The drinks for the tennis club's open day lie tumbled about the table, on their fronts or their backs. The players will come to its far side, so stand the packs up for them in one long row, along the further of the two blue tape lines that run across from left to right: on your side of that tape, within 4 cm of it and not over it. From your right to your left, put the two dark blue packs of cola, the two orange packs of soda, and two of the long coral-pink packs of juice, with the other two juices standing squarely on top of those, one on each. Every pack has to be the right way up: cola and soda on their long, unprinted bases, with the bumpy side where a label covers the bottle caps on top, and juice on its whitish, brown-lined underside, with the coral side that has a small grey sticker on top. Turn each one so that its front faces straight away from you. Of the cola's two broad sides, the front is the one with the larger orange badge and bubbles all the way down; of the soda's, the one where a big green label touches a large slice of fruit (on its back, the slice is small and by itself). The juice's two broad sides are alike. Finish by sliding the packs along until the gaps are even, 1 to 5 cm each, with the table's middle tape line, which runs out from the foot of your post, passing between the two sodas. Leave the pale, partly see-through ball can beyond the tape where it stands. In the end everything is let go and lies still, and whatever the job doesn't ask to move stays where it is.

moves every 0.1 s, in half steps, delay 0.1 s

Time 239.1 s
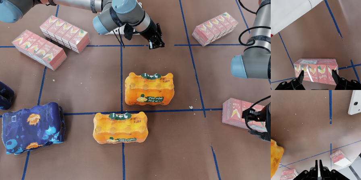C565 R544666390561579508516478596008 L633662292530595504409527531088

R553518532506488501493 L564510478497486496500
R530510521504492502500 L535506488498492499500
R514506511 L516502494
R507502508 L508502497
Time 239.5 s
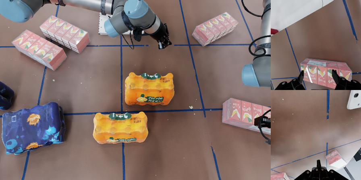C565 R552668395560579515509475596000 L642663288531595505407529524088

R504502506
R503502504
hold
hold
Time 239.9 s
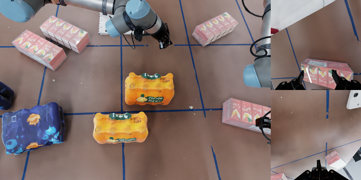C565 R553669395559579516508474596000 L643663288531595505407529523088

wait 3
L494524499
L490546497
L490596497
L487638498
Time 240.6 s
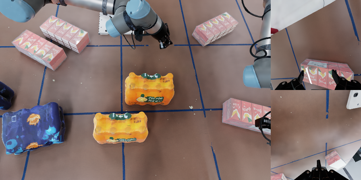C565 R553669396559579516508474596000 L643665287530595505407529523088

L491662500
L493674501
L499634524
L509594546
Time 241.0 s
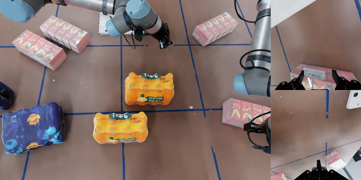C565 R553669396559579516508474596000 L642682287530595505407529523088

L524554576501480498500
L539530599501462498500
L545516619501444498500
L547510638502430501500
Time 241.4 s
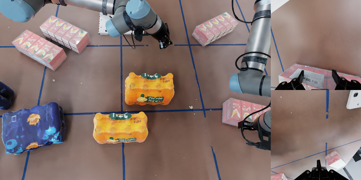C565 R553669396559579516508474596000 L645691294530595506406529517088

L539508650502422501500
L531506657502418501500
L519504660502414501500
L507502661501414498500
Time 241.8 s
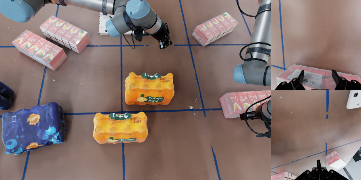C565 R553669396559579516508474596000 L650691310527595515405529487088

L491502662503414499500
L479502663501414498500
L463502660503414499500
L451502656502414501500
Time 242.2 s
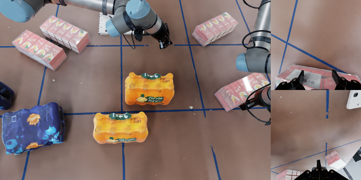C565 R553669396559579516508474596000 L649691329519595524416529455088

L435502649502414501500
L424502643502414501500
L408500631502422501500
L397500621502430501500
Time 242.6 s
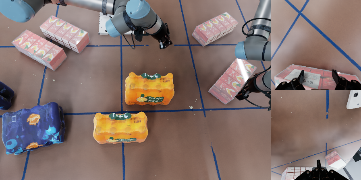C565 R553669396559579516508474596000 L643692347509595529437529428088

L383500606502452501500
L373500594500468500500
L364500585500484500500
L360500579500492500500
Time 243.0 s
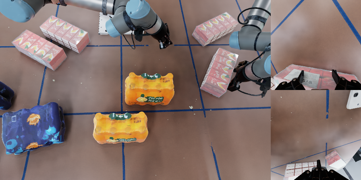C565 R553669396559579516508474596000 L631692359503595531455529416088

L356500577
L357500576
L355500575
L357500576
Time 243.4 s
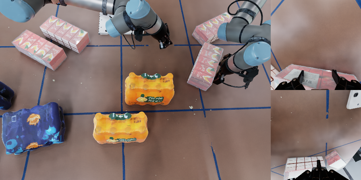C565 R553669396559579516508474596000 L613691369502595531458529414088

L363500578502486501500
L368500581502472501500
L382500574502466501500
L393500566500464500500
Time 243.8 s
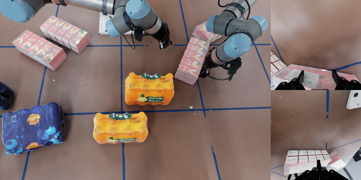C565 R553669396559579516508474596000 L598692377501595531460529413088

L436472545500472500500
L474446525500482500500
L494422513497500505500
L504406506493516510500
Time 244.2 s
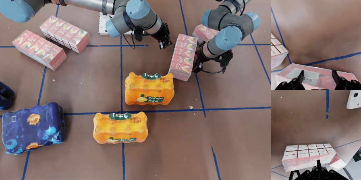C565 R553669396559579516508474596000 L587689383496595531473529408088

L504414502487534518500
L500426500482548524500
L496442500476558531500
L493452501473564534500
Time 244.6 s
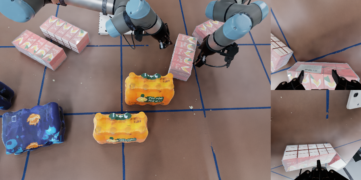C565 R553669396559579516508474596000 L587679384493596527461523411088

L488458501468576538500
L486458502466584543500
L481456502461598550500
L479454503455608556500
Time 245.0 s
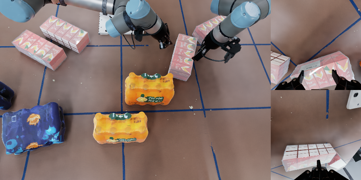C565 R553669396559579516508474596000 L586673384485597519434504425088

L475452506451616561500
L472450507450620562500
L472450508450620562500
L472448508451618561500
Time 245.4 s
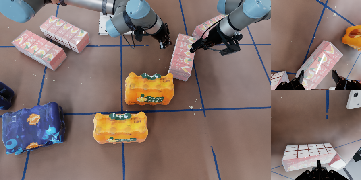C565 R553669396559579516508474596000 L583668384467594511410473465088

L475452510460600552500
L478456509467582542500
L486468506477554529500
L489480504485534517500
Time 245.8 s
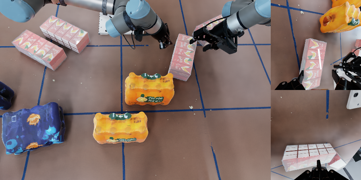C565 R553669396559579516508474596000 L579662385452587513414451511088

L495488502491518509500
L497494501496508505500
hold
hold
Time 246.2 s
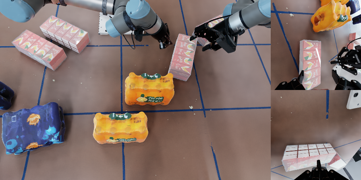C565 R553669396559579516508474596000 L578660386449585514418447522088

hold
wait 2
R504514511500502500500 L505516509501502498500
R507528521500504500500 L507532517
R509566527 L509570522500504500500
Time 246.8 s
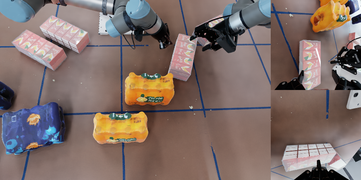C565 R553669396559579516509474596000 L578660386448585514419447523088

R509600531501506498500 L510606525
R507624523 L507628519
R505638518 L505640513
R501616512 L500614509
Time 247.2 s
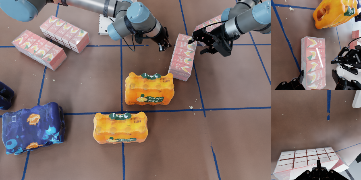C565 R554679399560579515510474596000 L580671388449585515419447524088

R501588507 L499586506
R515556501 L482554509
R529532494 L467532513
R535516492 L463516513
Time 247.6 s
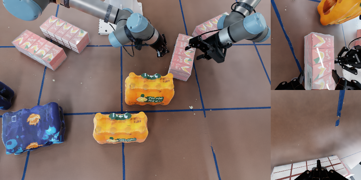C565 R555691399560579514511474596000 L579682389449585515419447524088

R532508493 L465508512
R522504495 L471500510500502496500
R512502497 L476494508499502493500
R505502498499500497500 L479486507498502490500
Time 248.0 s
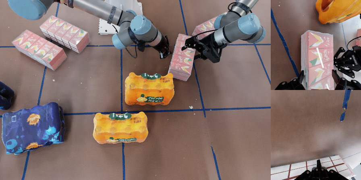C565 R559692399560579514511474596000 L576683390449585515419447524088

R501502498498500495500 L480482508497500488500
R496502498496500494500 L478476509495500482500
R493504501497500492500 L475472510494500480500
R490504502495500491500 L468466511493502477500
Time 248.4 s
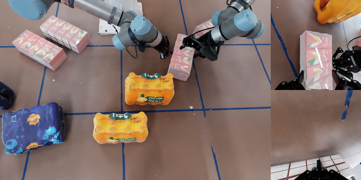C565 R559692398561578514510474596000 L574682390454588514416452525088

R488506503496500489500 L462462515492502474500
R487506505496500489500 L457462515492502472500
R487506505496500489500 L454462518492502472500
R488506506496500489500 L451464519492502472500
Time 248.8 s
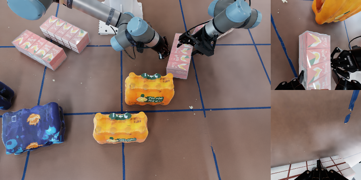C565 R558693398564575513509475596000 L570678391464593511411462526088

R488506506496500489500 L448466520492502472500
R485506508496500489500 L448468520492502472500
R482504509496500489500 L448472520491502473500
R475502510497500492500 L450476520492500474500
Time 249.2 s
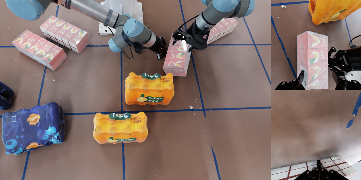C565 R556694399567573512509477597000 L565674393476597507407475528088

R470500512498500495500 L453480520492500476500
R456500517 L454484518493500477500
R444502520 L455486516493500477500
R417484520 L452490517492500474500
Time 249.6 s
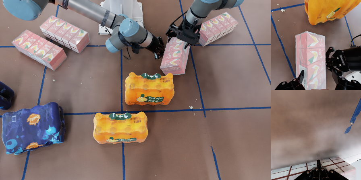C565 R553694400570571511508477597000 L559672395486599504405485529088

R390468520 L447494519492500472500
R371450520 L441492521493500477500
R356438517 L436490522494500484500
R362434514 L428490525498500490500
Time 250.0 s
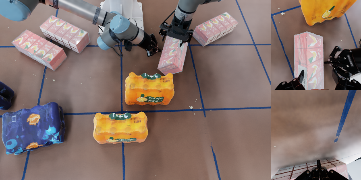C565 R542691402570571511508477597000 L553671397497600501404496529088

R372432507 L423490527
R399440502 L418496527
R420448499 L415500528
R432440498500500500517 L436474522
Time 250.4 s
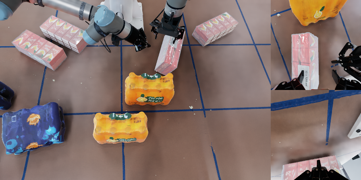C565 R529684403570571511508477597000 L545670399499600500404499529088

R436432498500500500517 L457442515
R421400498500500500540 L495424496
R406374497500500500540 L526414477500498500500
R395354496502500501540 L550430460
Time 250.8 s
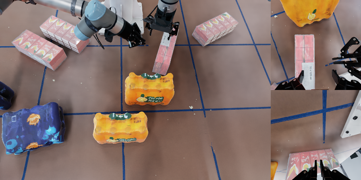C565 R521676402570570511508477597013 L538667401500600500404500529088

R391346496502500501540 L565450449500496500500
R403364498502500501540 L556470458
R419386499501500503540 L541484471
R445422500499500502536 L523492484
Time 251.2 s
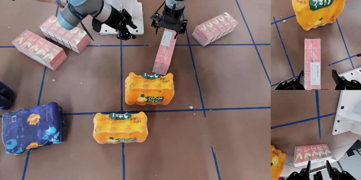C565 R509659402570570511508477597051 L544659396500600500404500528088

R464452501499500502531 L511496492
R479474501500500500519 L505498498
R487488500500500500508
R490494502
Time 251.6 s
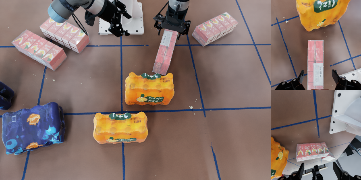C565 R503650402570570511508477597086 L547658394500600501404500527088

R493498501
R495498502
hold
hold
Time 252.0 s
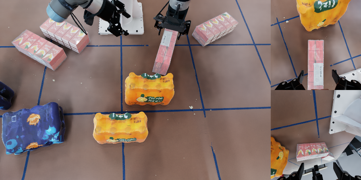C565 R502649402570570511508477597087 L547658394500600500404500527088

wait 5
L506512505
L512526512498504499500
L516560517
L522590519500506500500
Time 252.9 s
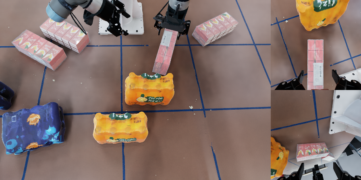C565 R502649402570571511508477597087 L547659395500600500404500527088

L517616515
L513634511
L508624506
L505608503
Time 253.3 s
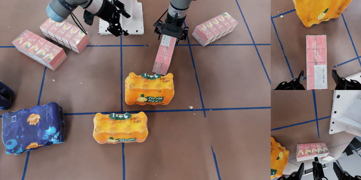C565 R502650402570571511508477597087 L549669397500600500404500529088

L504576502
L504548502
R477504502505506503500 L504526502498500499468
R455508505511512505500 L504514502498500499468
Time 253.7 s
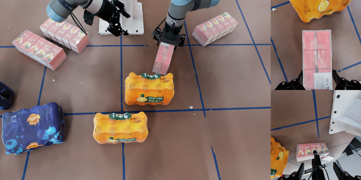C565 R502649402570571511508477597087 L549681397500600500405499530088

R402516510527534513500 L503506499500500500468
R356522513544552519500
R316528518560576527495 L503478499500498500483
R291532519574594531495 L503456499500498500485
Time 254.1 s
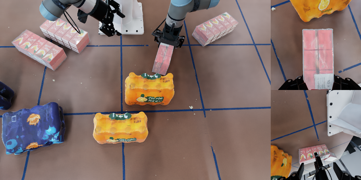C565 R492651403568573510520468593087 L549682397500600500405500530072

R284534520579608534491 L529422485500484500485
R284532520581616535491 L553392468499472502485
R291532519581622535491 L605404439500452500490
R298530518578624535491 L647424415500436500490
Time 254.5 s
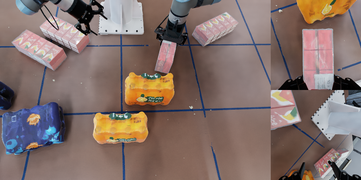C565 R467656405561579507560449562080 L553675396500600500403500525072

R305528517577628535492 L682448399500418500490
R310528517573630533492 L703464387500406500490
R312528518569634531500 L713472380499394502490
R314528517565636531500 L720478379499386502490
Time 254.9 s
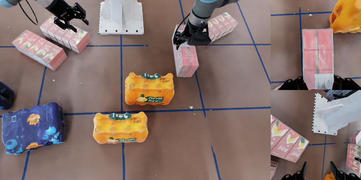C565 R446659407553585504584447512073 L569669387500600500400500499072

R314526517561638529500 L723480378499380502490
R312526516557640530500 L724482377499376502490
R310528517553642528500 L725482378499376502490
R305528517550644526500 L725482378500374500490
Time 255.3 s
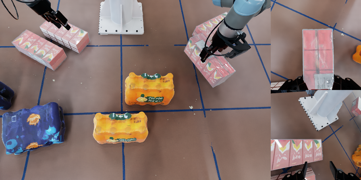C565 R421663409541591500576466445070 L599667370500600500415500447072

R298530518544646523500 L725482378500378500490
R294530518540646524500 L725480378500380500490
R279532520534646521500 L725480378499388502490
R268534521530646521500 L724480375499394502490
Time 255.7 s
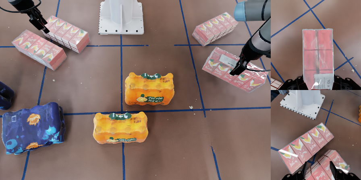C565 R398667411530595497532487406070 L626665356501600501452501412072

R263534522525636517500 L704510385499406502490
R264534520520626514500 L685542396499418502490
R297528516513600511500 L634564425497440501490
R329522513509576509500 L589578449497458501490
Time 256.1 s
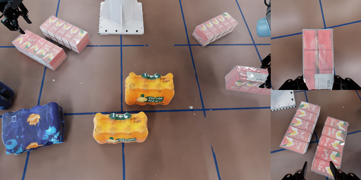C565 R370671414520598494476499403070 L651667342500600501490501400072

R383514508504550506500 L550562471497476501490
R427508505503530504500 L523542484500486500490
R459504502501516503500 L509522491500494500490
R479502501500508500500 L503510495
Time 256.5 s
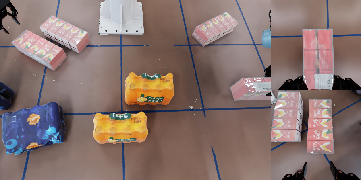C565 R354674415516598492452500412070 L659675338500600500504500400072

R489500499 L500502496
R494500499 L497500496
R496500500 L497498496
L497498496
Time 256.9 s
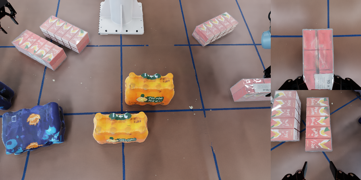C565 R353674415516598491450500414070 L659676337500600501505501400072

L498498499
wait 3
L502512501
L504526502
L504540502
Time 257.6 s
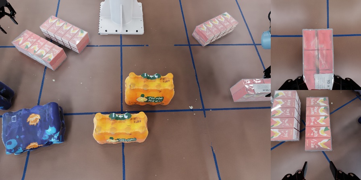C565 R352674415516598491450500414070 L659676337500600500505500400072

L504552502
L502542501
L500530500
L500518500500500500516
